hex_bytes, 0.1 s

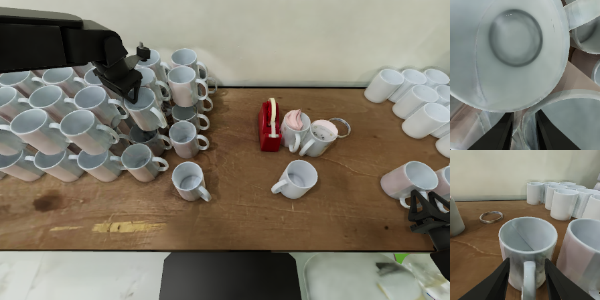R 521 510 159, 11 16 98, 99 0 -11, 41. L -265 416 410, -5 100 3, 84 6 -54, 24. Base. Camera 593, 0 87 50, 100 0 0

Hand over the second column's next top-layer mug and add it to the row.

8008068018008008006B281080B801800800800FFF800800800
